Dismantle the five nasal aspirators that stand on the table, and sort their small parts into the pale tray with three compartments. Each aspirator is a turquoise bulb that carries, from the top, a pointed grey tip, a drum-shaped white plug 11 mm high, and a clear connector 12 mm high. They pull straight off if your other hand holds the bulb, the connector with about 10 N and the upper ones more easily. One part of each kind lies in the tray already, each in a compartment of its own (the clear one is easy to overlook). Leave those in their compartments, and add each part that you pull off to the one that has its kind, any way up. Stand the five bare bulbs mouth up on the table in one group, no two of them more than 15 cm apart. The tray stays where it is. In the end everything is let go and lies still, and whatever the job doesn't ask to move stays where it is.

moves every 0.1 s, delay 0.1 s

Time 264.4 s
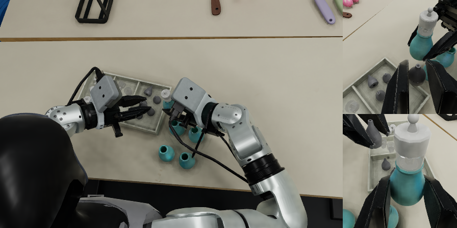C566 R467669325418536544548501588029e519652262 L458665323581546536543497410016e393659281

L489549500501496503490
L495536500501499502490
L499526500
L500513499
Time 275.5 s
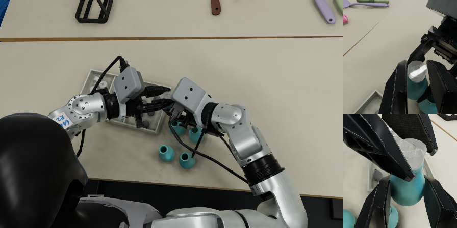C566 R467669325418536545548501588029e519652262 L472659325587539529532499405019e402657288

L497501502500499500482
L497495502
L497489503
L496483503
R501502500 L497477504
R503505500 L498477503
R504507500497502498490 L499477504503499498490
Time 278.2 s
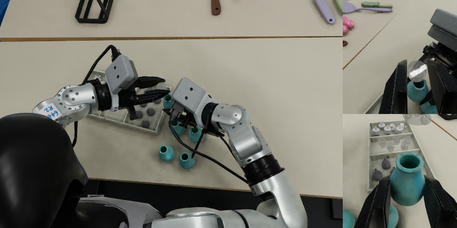C566 R467669325418537545548501587029e520652261 L471651327587539530533499406019e402653292

hold
R508500490500499500490 L484501499501499500490
R517500480500498500490 L467503497500498501490
R529499466500496500490 L450518499500494502490
R535495458501494501490 L447530499499492502490
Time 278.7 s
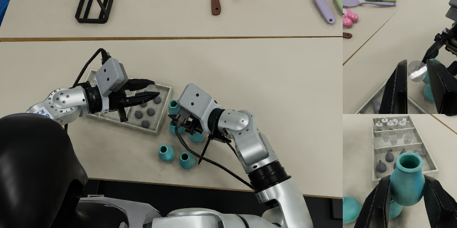C566 R473671319418538543547502588029e522649255 L461655327584542533537498407019e396655286

R539493455502493501490 L443541503500489503490
R539493456503493502490 L443541507501488504490
R529506470504495501490 L451540509502489504490
R521523481502498501490 L459542509501490504490
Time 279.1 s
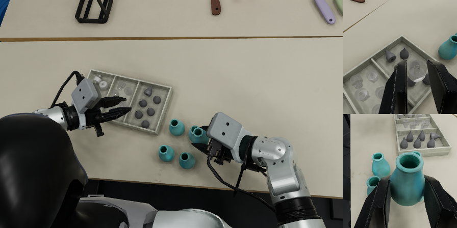C566 R485670303414536536540502592029e524646242 L441672327577548542549497413019e384657272

R511536492 L476533507501495503490
R506543494 L488526505501498503490
R502537495 L497515501
R501531494497499498490 L499508499
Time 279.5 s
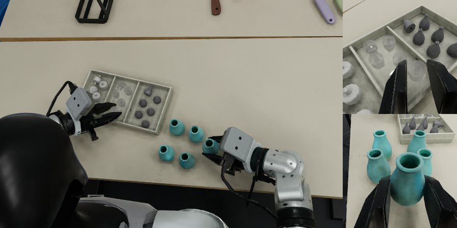C566 R487680302414534537540499592029e521649240 L435681329574549546553499415019e383658267

R501519494498499498490 L500503499
R501512495
R501507495
R500505495
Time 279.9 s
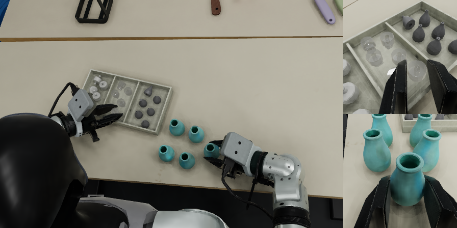C566 R487685301414535537539499592029e519652242 L435682329574550545553499415019e383658267

R500504496
R500504496
R500504497
R500503497
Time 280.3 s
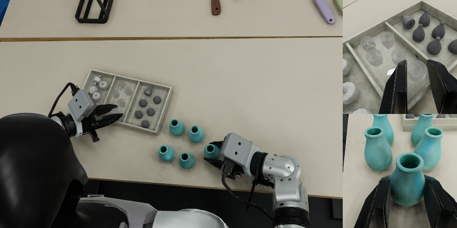C566 R487685301414536536538500592029e519652241 L435682329574550545553499415019e383658267

R500502498
hold
hold
hold
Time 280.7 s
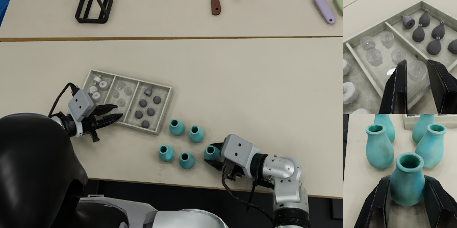C566 R487686300414536536539500592029e519652241 L435682329574550545553499415019e383658267

R500500500499500500523 L500500500500500500515
R500499500499500500523 L499500500500499500515
R500499500500500500518 L499499500500499500512
R500498501
R506488499 L496485498
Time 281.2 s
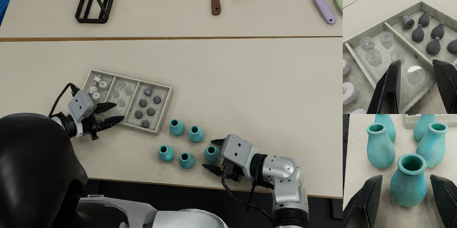C566 R487686300414536535538501592050e520651241 L435682329574550546553499415032e382658266

R510477497 L492471496
R518465495 L478462480502498497500
R522458494 L465462467504496494500
R529460493 L458468460507495492500
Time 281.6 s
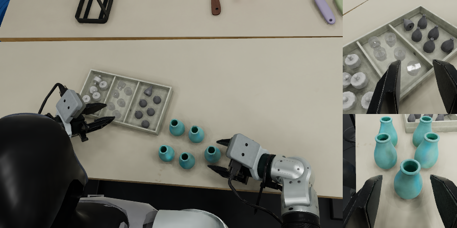C566 R493678297414538535538502592050e523645238 L427676322572551547556496418032e379655259

R533464492502501502500 L459469465512495492500
R529474494502502502500e509477497 L467477475511496494500
R524481497502502501500e508479500 L476479485510497496500
R513489500 L488485494507499498500
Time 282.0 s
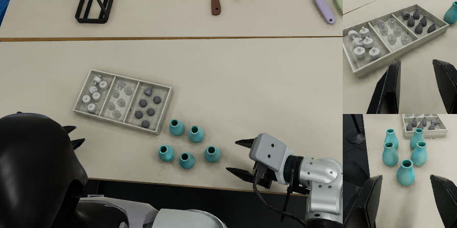C566 R501669293414537535538502592050e525639236 L416670312573542554561496421032e377650241

R507494502 L494493498503499499500
R504497502 L498496501
R503498502 L499498500
R503498502
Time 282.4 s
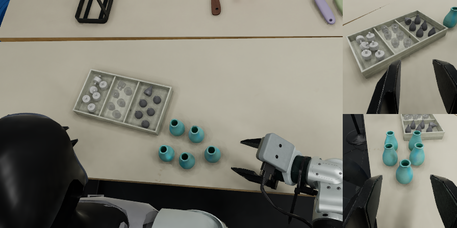C566 R503667293414536535538502592050e526636236 L414668311573539556561499421032e378650239

R503498502
R503498501
R502499501
hold
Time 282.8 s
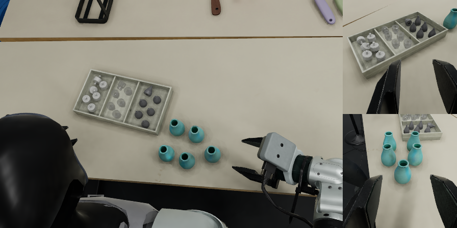C566 R503667294414536536539501592050e526636236 L414667311573538556561499421032e378650239

hold
hold
hold
hold
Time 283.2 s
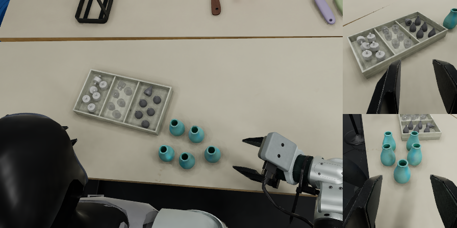C566 R504667294414536536539501592050e527636236 L413667311573538556561499421032e378650238

hold
hold
hold
hold
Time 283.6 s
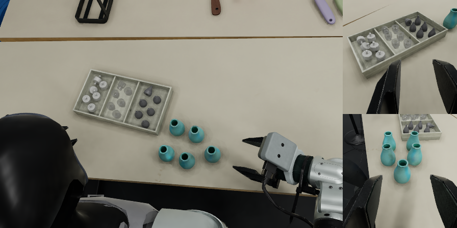C566 R504667294414536536539501592050e527636236 L413667311573538556561499421032e378650238

hold
hold
hold
hold
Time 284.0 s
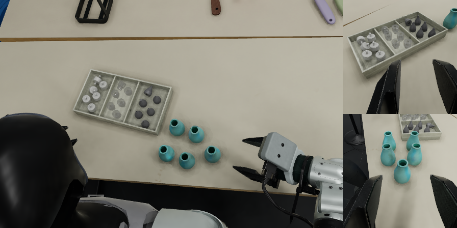C566 R504667294414536536539501592050e527636236 L413667311573538556561499421032e378650238

hold
hold
hold
hold
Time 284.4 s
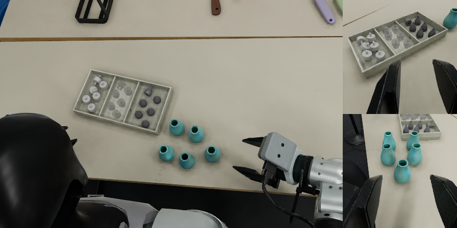C566 R504667294414536536539501592050e527636236 L413667311573538556561499421032e378650238

done
